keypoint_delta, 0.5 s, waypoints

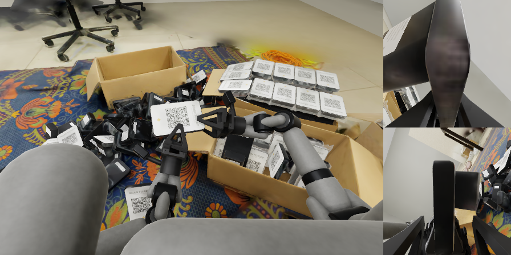R 30 401 410, -99 -11 1, -10 89 44, 54. L -30 402 381, 18 -40 90, 13 -90 -42, 19. Base. Camera 737, 1 72 69, 100 -2 0

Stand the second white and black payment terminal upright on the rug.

R485503502504489497498498497 L500500500498517508503483492 B500500500
